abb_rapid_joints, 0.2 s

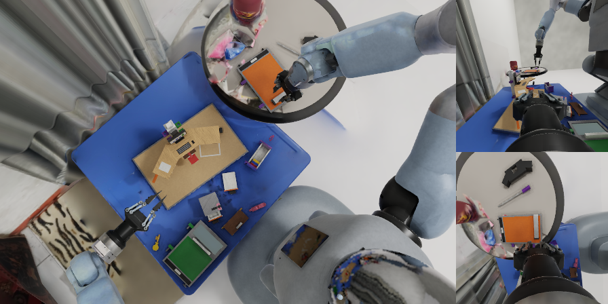R joints 83 47 -151 115 -114 14 20, 390 -313 205, 15 13 -98, -96 23 -12, 29. L joints 21 -37 32 -62 -56 -31 76, 441 161 180, 0 -98 -21, -100 2 -8, 20. Camera 267 52 1304, 10 -11 -99, -73 -69 0
T_ROB_R: MoveAbsJ [82.8,47.3,-150.6,114.7,-114.1,14.0,20.5], vmax, fine, tool0;
T_ROB_R: g_MoveTo 28.8;
T_ROB_L: MoveAbsJ [21.4,-37.3,32.0,-61.9,-55.5,-30.8,76.3], vmax, fine, tool0;
T_ROB_L: g_MoveTo 19.7;

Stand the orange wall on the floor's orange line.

T_ROB_R: MoveAbsJ [81.5,48.2,-149.4,112.4,-115.1,15.9,24.0], vmax, fine, tool0;
T_ROB_R: g_MoveTo 28.4;
T_ROB_L: g_MoveTo 19.3;
